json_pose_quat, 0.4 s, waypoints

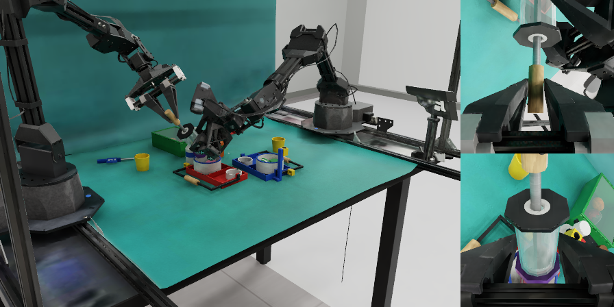R 5 89 101, 83 20 -52, 51 -67 54, 38. L 13 153 179, -59 -19 -79, -49 -69 54, 14. Camera -876 703 463, 72 -60 -35, -64 -77 0
{"right": {"position": [0.005, 0.089, 0.101], "rotation": [0.109, 0.779, 0.392, 0.476], "gripper": 0.038}, "left": {"position": [0.013, 0.153, 0.179], "rotation": [0.206, 0.883, -0.338, -0.253], "gripper": 0.014}}

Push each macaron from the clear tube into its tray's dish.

{"right": {"rotation": [0.110, 0.779, 0.392, 0.477], "gripper": 0.028}, "left": {"position": [0.014, 0.146, 0.172], "rotation": [0.213, 0.882, -0.341, -0.246], "gripper": 0.000}}
